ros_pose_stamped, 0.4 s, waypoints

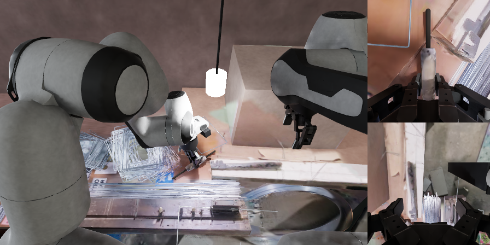R 335 -257 313, 3 -2 -100, -100 1 -3, 85. L 435 19 41, -8 -20 -98, -82 -55 18, 21. Camera -122 22 792, 73 4 -69, 3 -100 -3
right_pose: {position: {x: 0.3354, y: -0.2570, z: 0.3127}, orientation: {x: -0.703, y: 0.711, z: -0.016, w: 0.005}}
right_gripper: {position: 0.0850}
left_pose: {position: {x: 0.4354, y: 0.0186, z: 0.0411}, orientation: {x: 0.880, y: -0.462, z: 0.009, w: 0.108}}
left_gripper: {position: 0.0211}

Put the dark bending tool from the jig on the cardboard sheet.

left_pose: {position: {x: 0.4374, y: 0.0186, z: 0.0331}, orientation: {x: 0.878, y: -0.467, z: 0.013, w: 0.104}}
left_gripper: {position: 0.0000}
